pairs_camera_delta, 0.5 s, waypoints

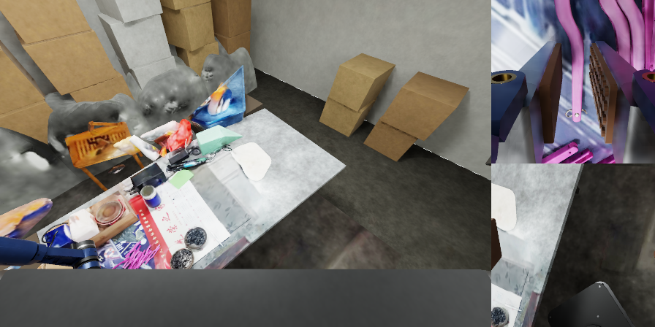R 508 20 384, 1 8 100, 78 62 -5, 75. L -500 546 881, 0 64 77, -87 38 -32, 15. Base. Camera 1049, 0 -63 -78

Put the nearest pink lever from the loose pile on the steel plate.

R: position x=+0 y=+0 z=+0 rotation rx=+0.0 ry=+0.0 rz=+0.0 | L: position x=+20 y=-83 z=+0 rotation rx=-0.3 ry=+21.7 rz=+26.5 grip=+31 | base forward=+0 left=+0 turn_left=+0.0
